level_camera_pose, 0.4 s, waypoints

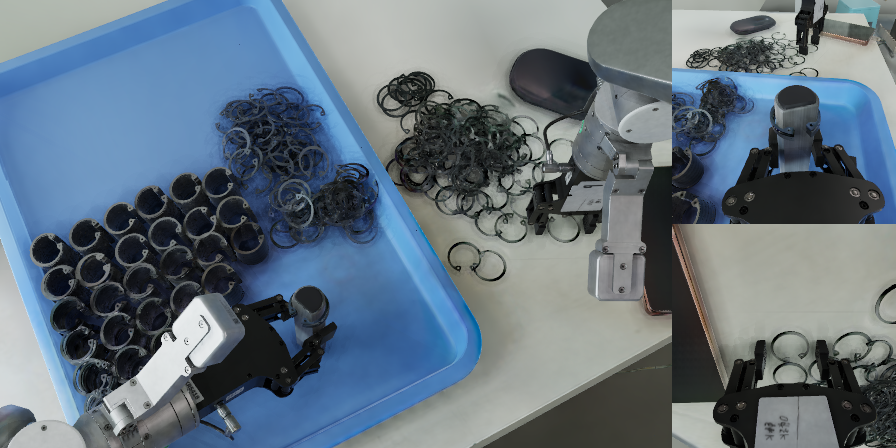R 241 788 389, 0 100 0, -100 0 -3, 45. L -24 734 259, 78 24 58, 60 0 -80, 28. Camera 801, 0 90 44, 100 0 0
R560697347500600500400500497045 L494683315578524558560500420028

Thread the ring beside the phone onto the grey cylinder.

R560698347500600500400500497043 L494683315578524558560500420000
